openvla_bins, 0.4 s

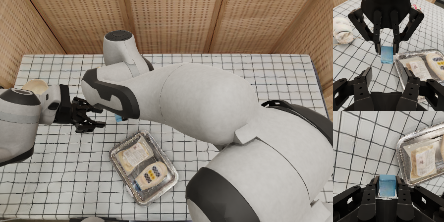R -160 8 806, -12 61 78, 33 76 -55, 28. L -238 23 774, 74 14 65, 33 77 -54, 54. Camera 874, 0 -37 -93

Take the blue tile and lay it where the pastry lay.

128 128 128 128 129 128 0 145 130 142 128 128 128 163
